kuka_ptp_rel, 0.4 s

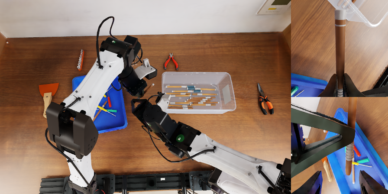R joints 53 79 43 5 13 88, 279 52 175, 68 52 -52, -30 -45 -84, 43. L joints -24 117 109 -84 23 27, 327 37 163, -21 -34 -92, -72 -58 38, 7. Camera 67 30 794, 37 -2 -93, -3 -100 1

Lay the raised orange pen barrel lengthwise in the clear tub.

R: PTP_REL {A1 -0.26, A2 3.00, A3 -0.15, A4 4.58, A5 0.00, A6 -0.08}
R: GRIP(43.6)
L: PTP_REL {A1 -0.05, A2 0.21, A3 0.35, A4 -0.38, A5 0.09, A6 0.20}
L: GRIP(0.0)
